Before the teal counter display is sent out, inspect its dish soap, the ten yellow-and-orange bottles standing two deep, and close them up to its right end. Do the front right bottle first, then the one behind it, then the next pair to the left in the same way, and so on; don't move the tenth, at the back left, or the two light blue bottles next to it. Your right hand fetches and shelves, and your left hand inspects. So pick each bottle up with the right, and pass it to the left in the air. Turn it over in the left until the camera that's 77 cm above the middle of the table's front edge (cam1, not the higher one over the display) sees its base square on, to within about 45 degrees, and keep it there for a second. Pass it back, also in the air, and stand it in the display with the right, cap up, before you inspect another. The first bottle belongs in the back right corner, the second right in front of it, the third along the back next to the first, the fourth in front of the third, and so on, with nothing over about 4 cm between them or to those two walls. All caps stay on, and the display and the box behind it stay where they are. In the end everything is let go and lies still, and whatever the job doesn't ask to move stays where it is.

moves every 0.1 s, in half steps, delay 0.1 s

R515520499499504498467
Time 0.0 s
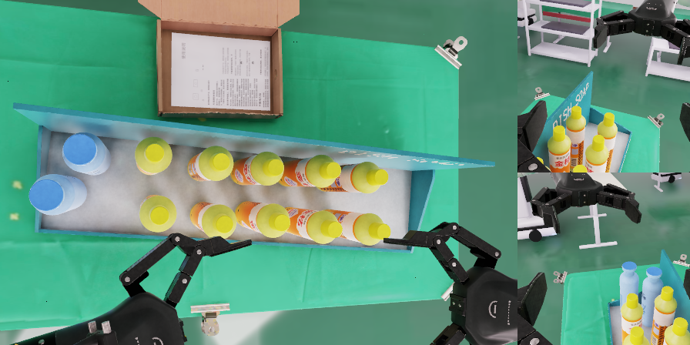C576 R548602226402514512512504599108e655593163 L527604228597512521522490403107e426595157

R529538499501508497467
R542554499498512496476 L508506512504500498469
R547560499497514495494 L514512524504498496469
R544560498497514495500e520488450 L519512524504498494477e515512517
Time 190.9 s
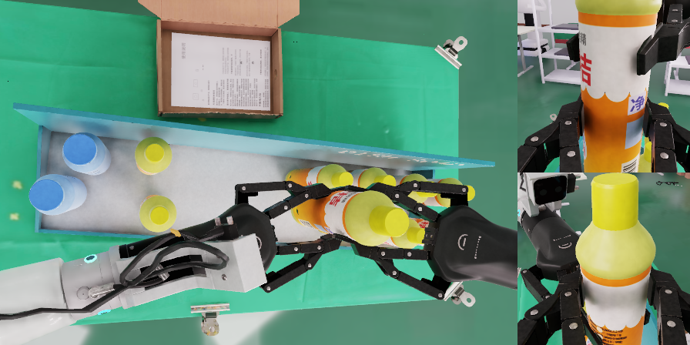C576 R545608247406520527528500596047e661560176 L554621247597500524524499403045e443605174

L500500500
R502498499500500500527 L500500500
R502498499500500500527
R508500498500500500520
R517512498499500498505 L501488502
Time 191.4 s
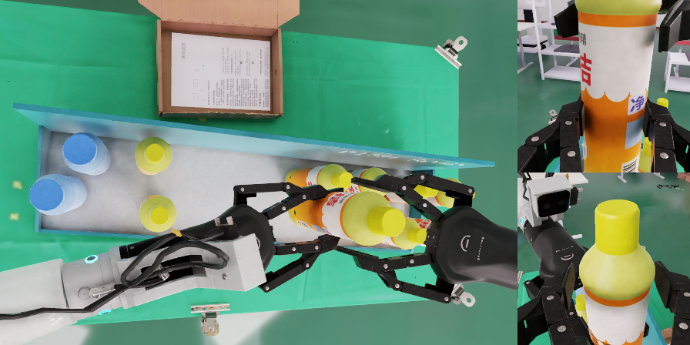C576 R544606246406519527527500596069e661560176 L554623247597502524524499403045e443605174

R545512491 L501488502
R567514482 L500490500
R553514489 L500492500
R552512492498502492500 L500496500
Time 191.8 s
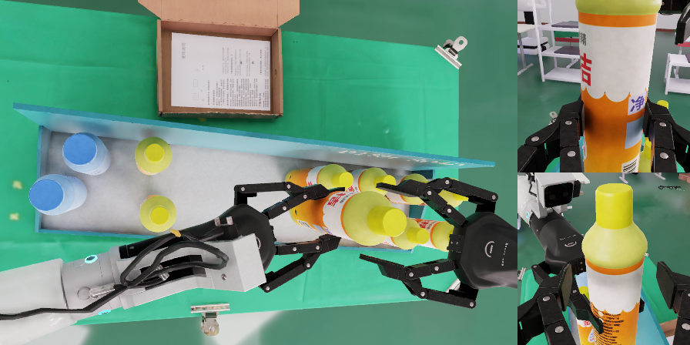C576 R552606245405519527527500596072e662559174 L554622247597501524524499403045e443605174

R562508489496500488500
R568502497499500489500
R544502498501500493500
R535504498496500482500 L500498500474500493490
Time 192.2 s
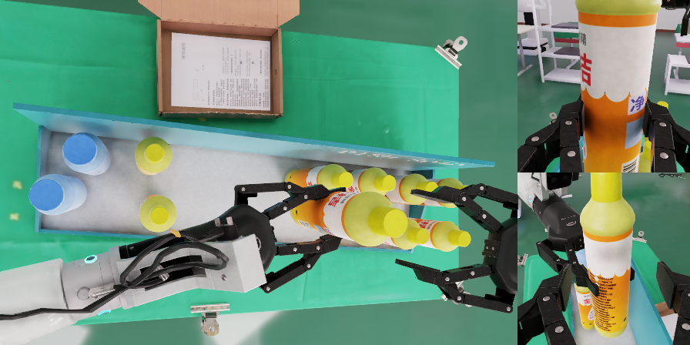C576 R562606243406524526526500596072e664556171 L554621247597500524524499403045e443605174

R536502500492498475500 L500500500454500487490
R535486512501498475500 L498502501457500490490
R526492507498498470500 L498504501432500485490
R518496500496498464500 L498502501404500478490
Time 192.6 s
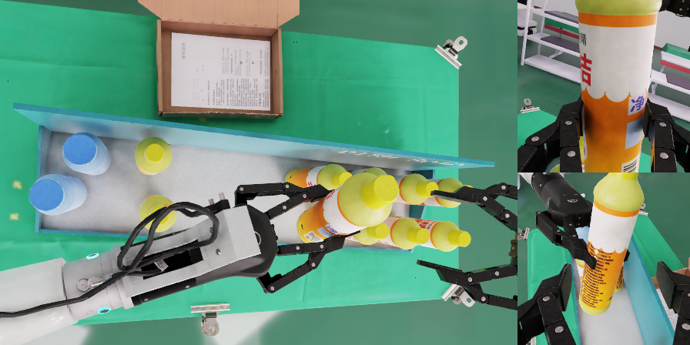C576 R568606242411540522525502597072e664549170 L554621247597500524522464409045e442604175

R509492504497498463500e488446508 L496502502399500477490
R503496505497498462500 L496500504399500477490
R496498504497496463500 L496502504403498477490
R490498503499496467500 L496500504409498478490
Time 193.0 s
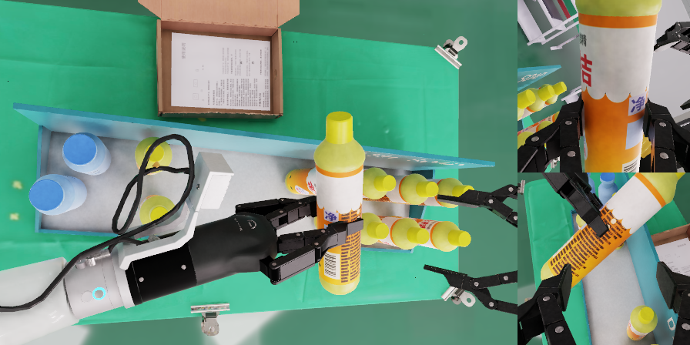C576 R570606241424562518526503597072e662538172 L554621246597500524510408461045e441601176

R494500501500496478500 L496502502439500486490
R494502501499496480500 L496502502435500486490
R496508502496500478500 L498500501406500477490
R496504500499498485500 L497500499400500474490
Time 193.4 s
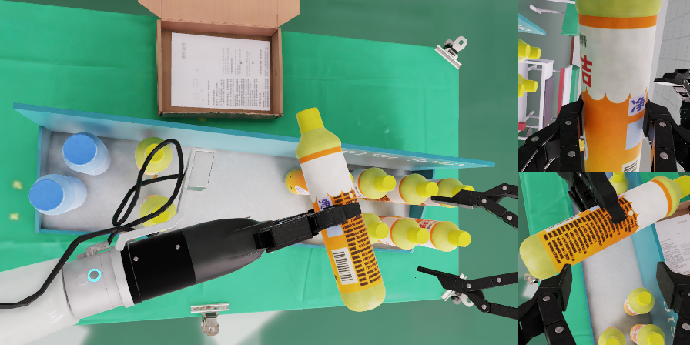C576 R567606241435574516525502597072e656528177 L554622246597500524495402521045e439599177

R501504502501498493500 L496500502398500475490
R508506503 L496502502412500481490
R506506504 L496500504429500484490
R507506505 L496498502464500491490e498500496
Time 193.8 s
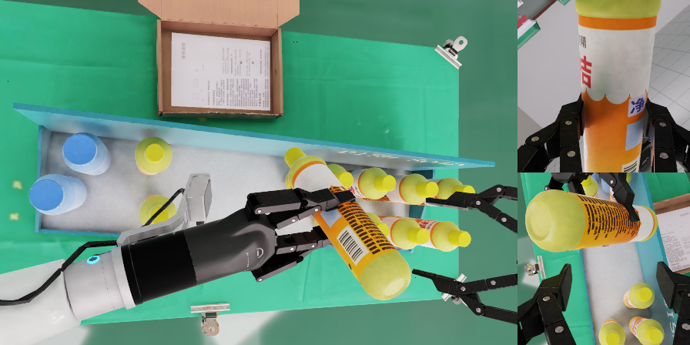C576 R566606240438577514523501597072e653525179 L554622246597500524481442579045e438596179

R507506505e504510500 L499502498493500499490e499506494
R504504504 L502504495
L501508493
L499506498
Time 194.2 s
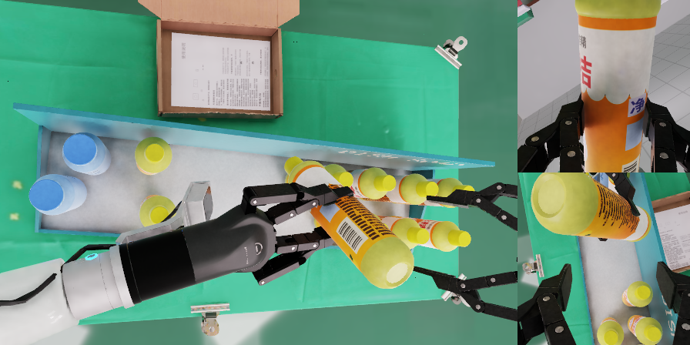C576 R567607241438577515524501597072e653526179 L554621247597500524479450584045e438596179

L501506497
L501504497
hold
hold
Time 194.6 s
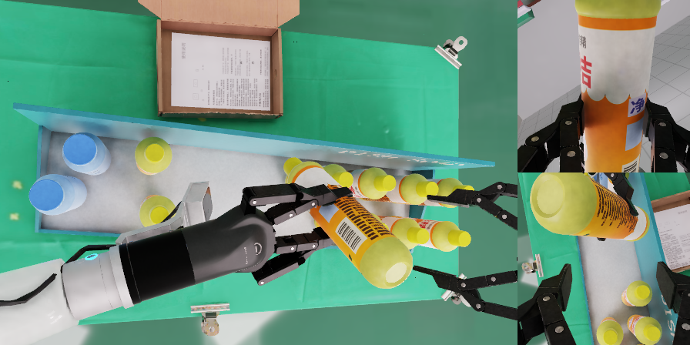C576 R567607241438577515524500597072e653526179 L554621246597500524479451584045e438596178

hold
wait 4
L499500498530500507490
L500500500562500516490
R499498498 L500498500584500521490
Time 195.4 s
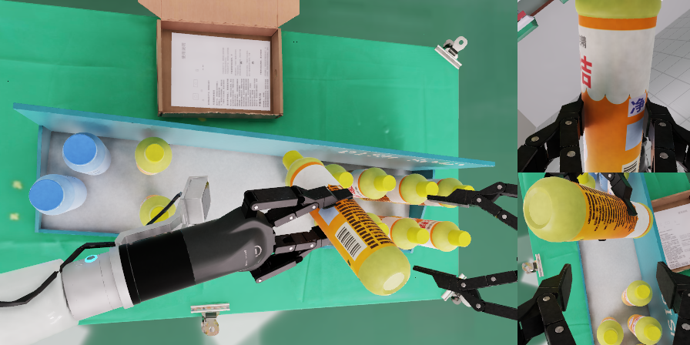C576 R567607241439577515524500597072e653526179 L554622246597501524482436575045e438597178

R497496499 L502498499599500524490
R496492500501500497500 L501500497601500523490
R492488502 L503502496602502525490
R487484502500498496500 L504502496602502525490
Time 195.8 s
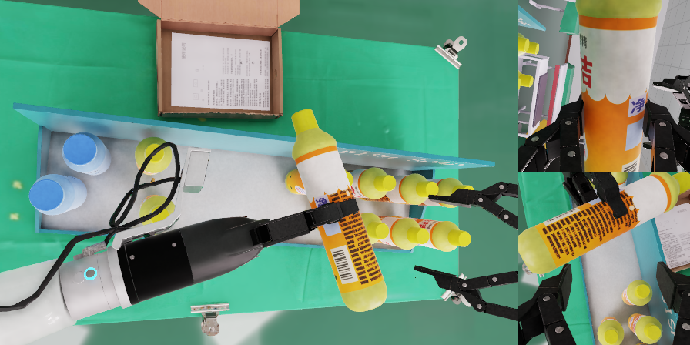C576 R567606241439578515525500597072e653525179 L553622247597501525498401510045e439600176

R487482502499498494500 L504498498602500525490
R484478504499498494500 L502500499596500522490
R486480503499498494500 L502502499584500521490
R487484502 L504500498559500515490
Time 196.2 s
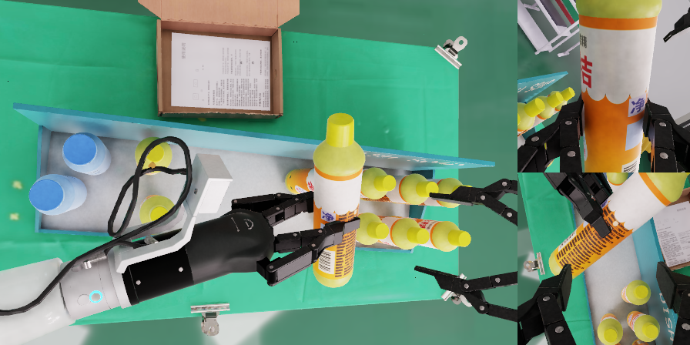C576 R565603242442580514525501597072e649521182 L553622247597501525516422439045e441603175

R489486501500498496500e489496510 L504498498555502513490
R491488500e489496510 L501500502565500514490
R490490498500500496500 L503498501568500515490
R493492499 L503498496569500517490
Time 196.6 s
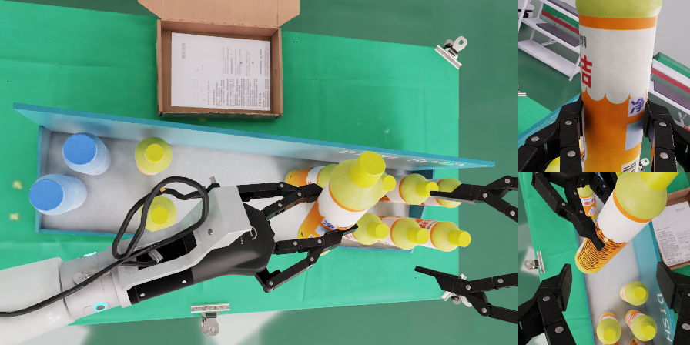C576 R563600242444582514524500597072e647519183 L553622247597501525523462410045e442605174

R492490502 L504498498569500517490
R496494500 L503498501538500508490
R496496500 L503498501507500501490
hold
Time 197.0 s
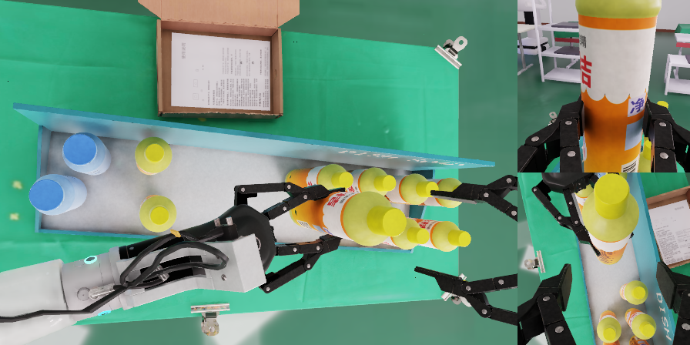C576 R562599242445582514525500597072e645518184 L554621247597501524524499403045e443606173

hold
L497498504
L497498504
hold
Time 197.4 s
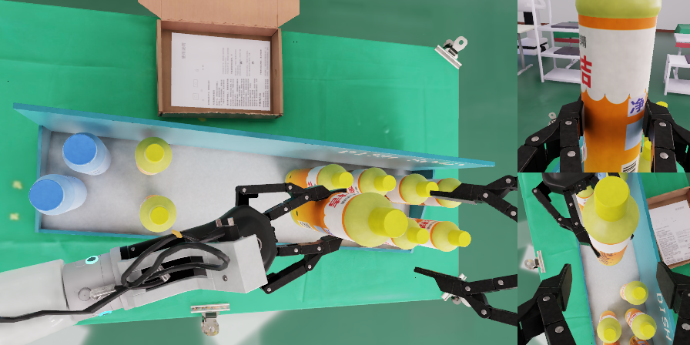C576 R562598242445582514524500597072e645518184 L554621247597501524524499403045e443606173

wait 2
R484522504
R466544508
R454550507
R446542509
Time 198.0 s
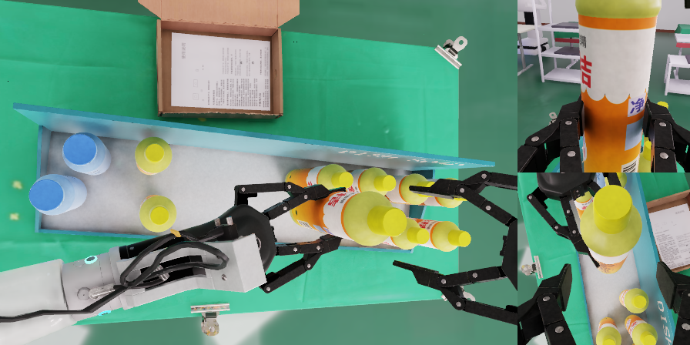C576 R557603244445582515525499597072e644518186 L554621247597500525525499403045e443606173

R449528510
R454518507
R471510505
R487508502
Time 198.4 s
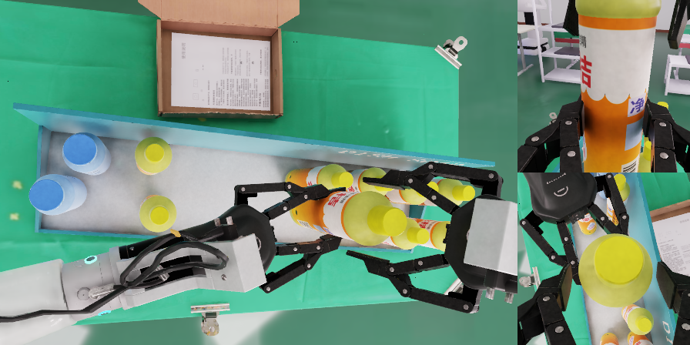C576 R548607246445582514525500597072e639518191 L554621247597500525525499403045e443606173

R496504500499498498461
R500502500499498498461
R499502498500500500472
R499502498500500500483
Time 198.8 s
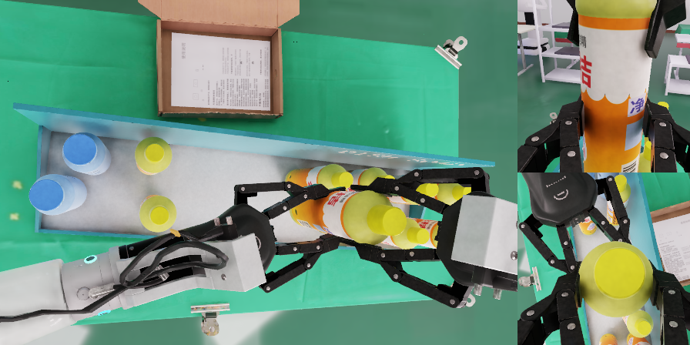C576 R547608246445583514524500597050e637518192 L554621247597500525525499403045e443606173

R499502498500500500484
R499502498500500500484
hold
L501498497500500500532
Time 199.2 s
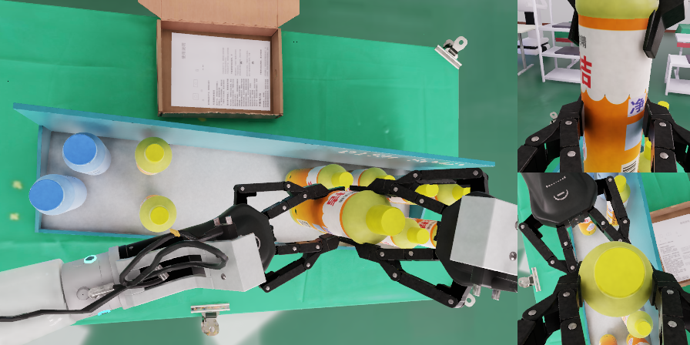C576 R547608246445583514524500597049e637518192 L554621247597501525525499403045e443606173

L499498498500500500532
L490504498500500500523
R498494505 L480520496499500503507
R506512504501498502490 L457512490
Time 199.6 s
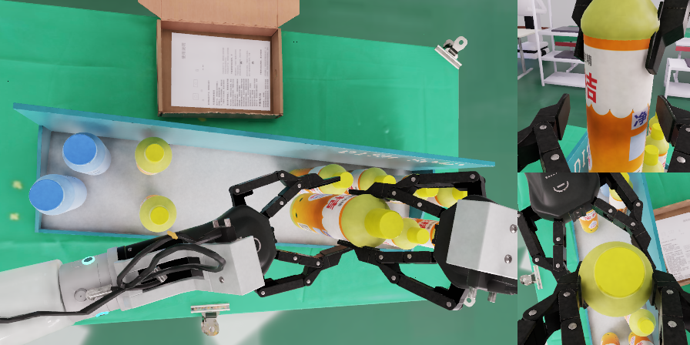C576 R547609245446583513524500597048e637519192 L553619247597499524524499403075e443606173

R514528502501496502490 L436506487
R517532498 L439510490
R520540495498496501490e521540505 L448488490
R524552495499492503490e525550505 L451466491
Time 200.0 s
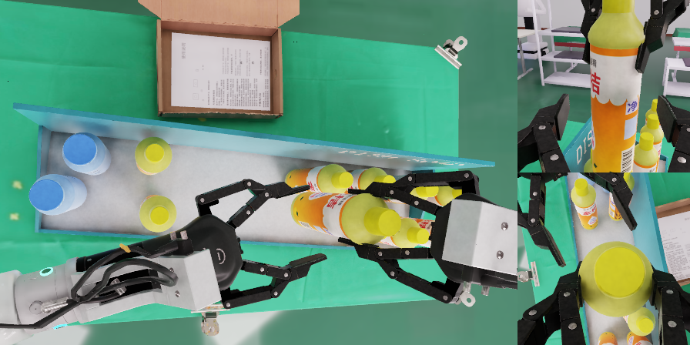C576 R549614245445583512521499598048e640522192 L543618244597498524524499403075e439603172

R530562492499494503490 L446456491
R529566490498496501490 L467482496
R528566488499494503490 L485504501
R527568487499494503490 L496512500
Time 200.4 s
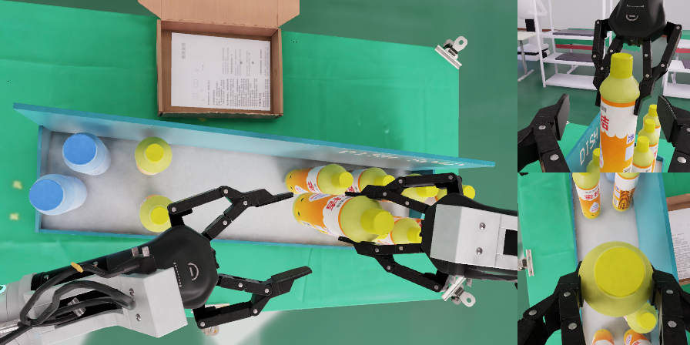C576 R554626244443582510515499599048e644531193 L536611243597498524524500403075e434599169

R527568487496496502490 L497512499
R524568486496496502490 L497512499
R521568485 L497512499
R521568483499500503490 L498510501
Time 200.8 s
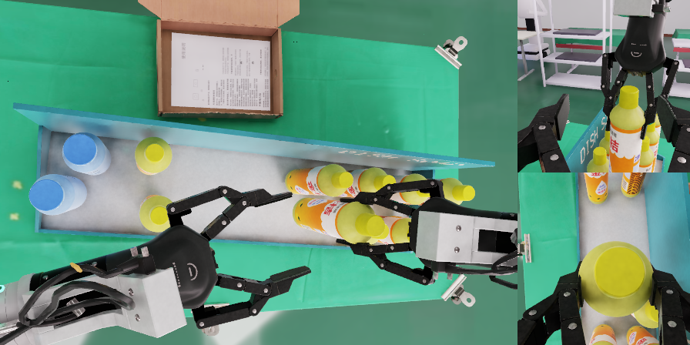C576 R560639242442582507511500599048e648540193 L536611243597499524524500403075e434599169

R521570483e519552488 L500506500
R522570482498500501490
R517570485
R514572488
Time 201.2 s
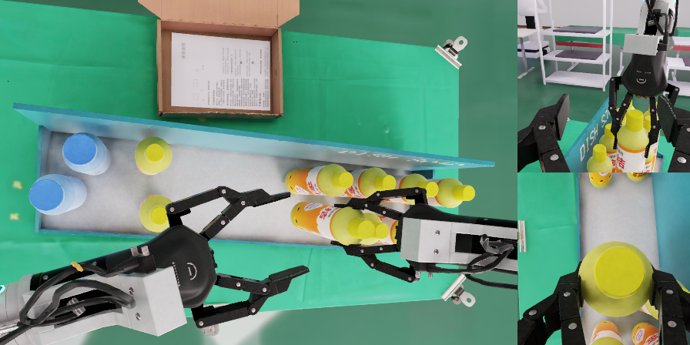C576 R564653239442581507510499599048e651549191 L536612243597500524524499403075e434599169

R513570489498504501490 Le494490501
R506566486497506499490 Le494490501
R502556486497506499490 L497494504
R499546485497504499490
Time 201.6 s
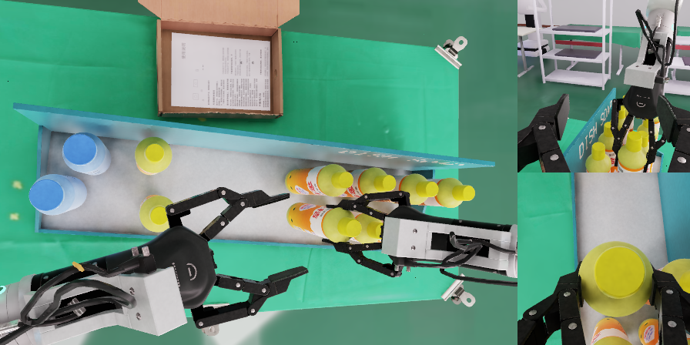C576 R566666238442581508513499599048e652556190 L536612242597500524524499403075e433598169

R498538487
R497530490
R496524493
R496518496
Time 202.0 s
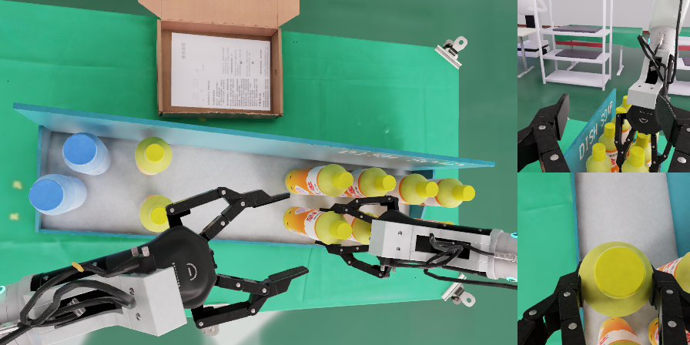C576 R567674237443582509515500599048e651560190 L536612242597500524524499403075e433598169

R494516496
R494514496
R494514496
R494512496
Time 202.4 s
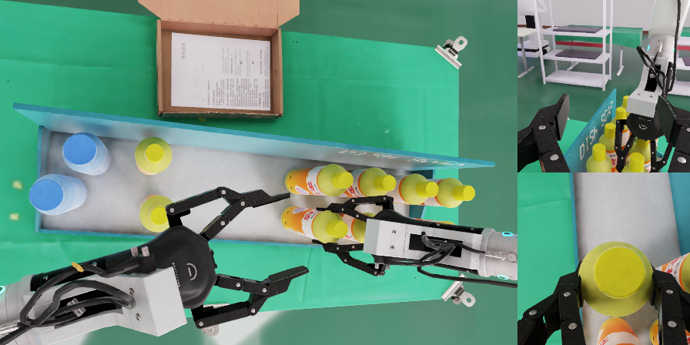C576 R567677237443582509515500599048e651562191 L536612242597500524524499403075e433598169

R494508496
R494502496
R496502497
R498502496
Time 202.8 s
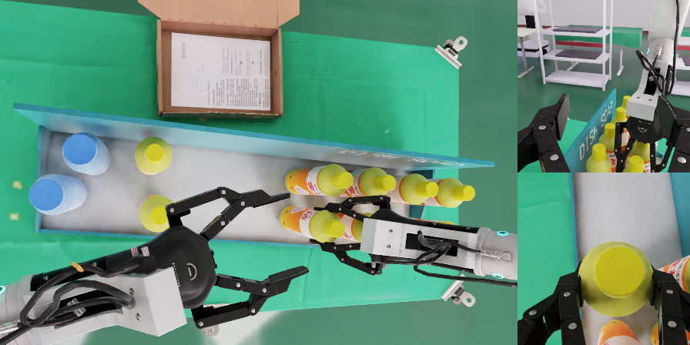C576 R566678237443581509515500599048e650563191 L536612242597500524524499403075e433598169

R497502495
R497502495
R498502496
R500502496
R500502496
R501502497
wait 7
R501500497500502500518
R501500497500502500518
R503496501500500500514
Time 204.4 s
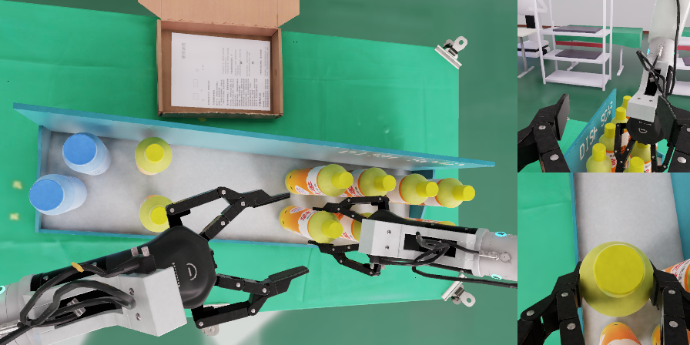C576 R566678236442581508515501599056e650563191 L536612242597500524524499403075e433598169

R502488508
R507472505
R515458504
R506434504503500510500
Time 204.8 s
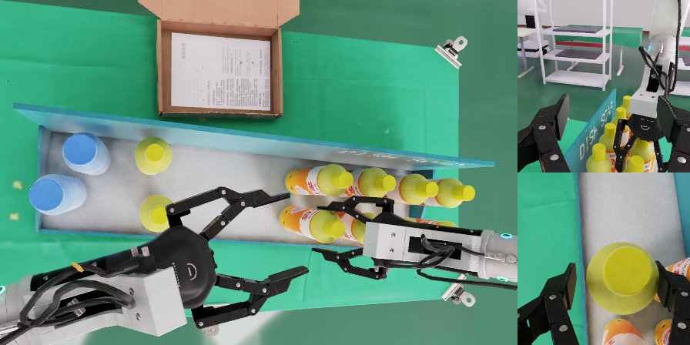C576 R567676236443581507514501599064e651562190 L536612242597500524524499403075e433598169

R490412503506498521500
R463416520505502524500
R443432533502506521500
R425460528504504521500
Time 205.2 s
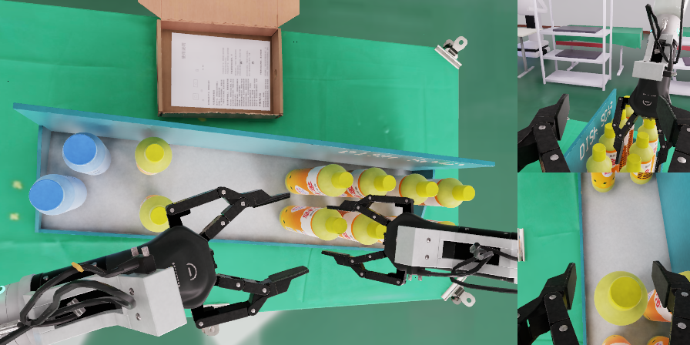C576 R562660238432573509514500599065e655561186 L536612242597500524524499403075e433598169

R423486520504506521500
R430502512501508520500
R431512501502508521511
R428524491502510521511
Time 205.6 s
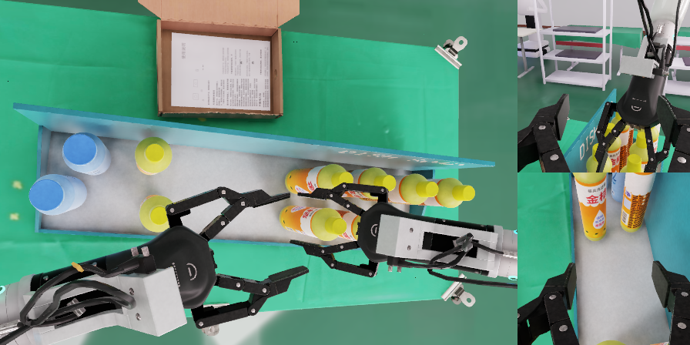C576 R548657242423562514517499598066e653568186 L536612242597500524524499403075e433598169

R433534482502510521507
R436534478501510520500e491586464
R437538476498514519500
R437538471500512518500
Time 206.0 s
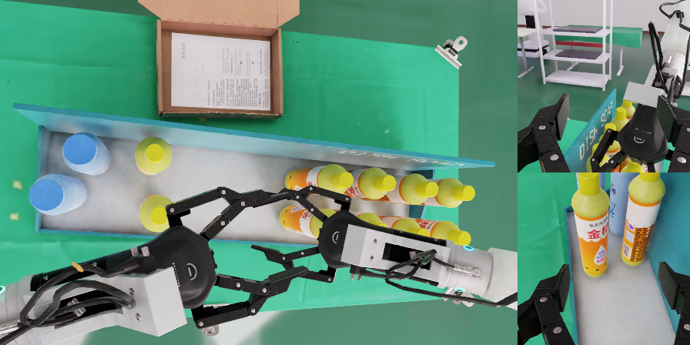C576 R534662241416549522524498597074e651583181 L536612242597500524524499403075e433598169

R442536478499510516500
R451530486500510513500
R458524492500510509500
R467518492499508507500
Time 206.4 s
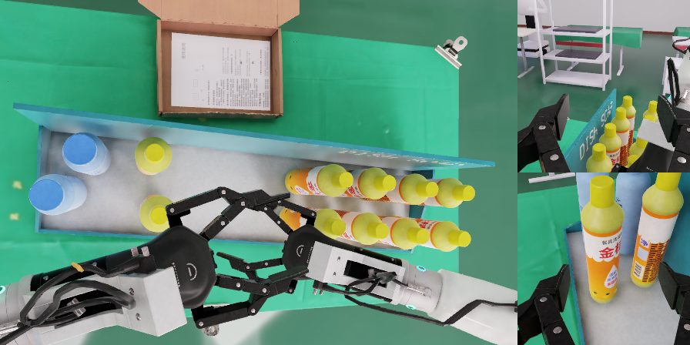C576 R524668238413540529531499595074e647597174 L536612242597500524524499403075e433598169

R479506497498504505500
R485508501498504505500
R487508504502504504500
R484510499500504504500
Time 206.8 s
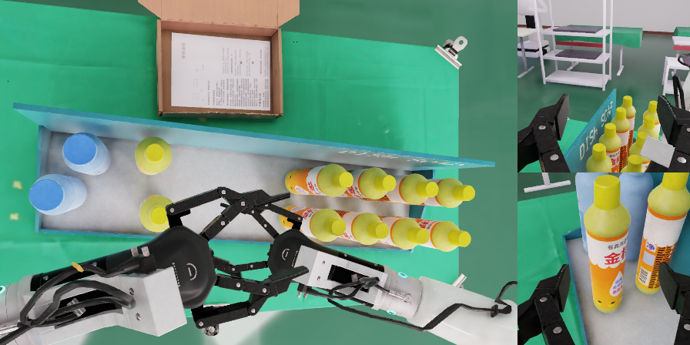C576 R520670237413537532534499594074e643603171 L536612242597500524524499403075e433598169

R486506503
R486506503500504504500
R486504503
R487508500
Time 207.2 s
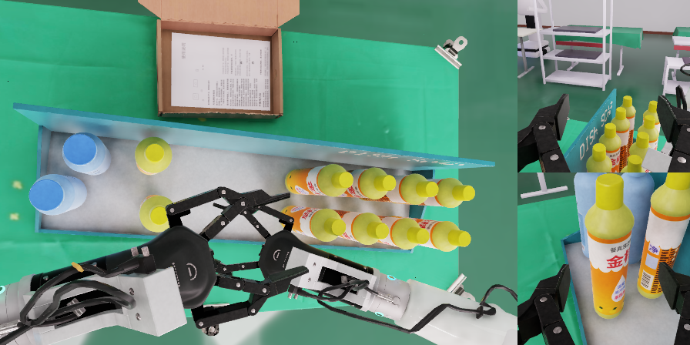C576 R517672237412535534536500593074e640607169 L536612242597500524524499403075e433598169

R493502504
R498498505
R500496504
R500496504
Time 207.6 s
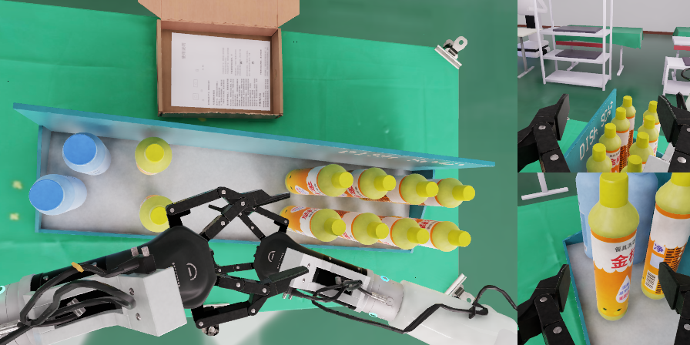C576 R516673237412534534536500593074e639609168 L536612242597500524524499403075e433598169

R500496504
R500498504
hold
hold
hold
